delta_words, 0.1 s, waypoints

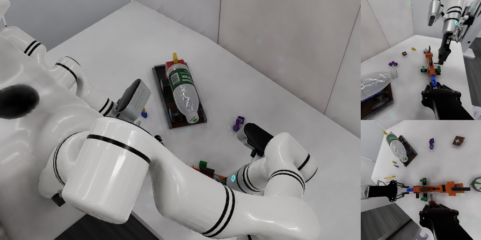R 60 978 618, -42 86 30, 82 50 -27, 11. L -33 974 707, 67 71 -22, -32 0 -95, 15. Camera 1012, 0 75 66, 100 0 0

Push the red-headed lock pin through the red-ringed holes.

R left 3 tipaway 0 close 11 L right 0 tipaway 0 close 15
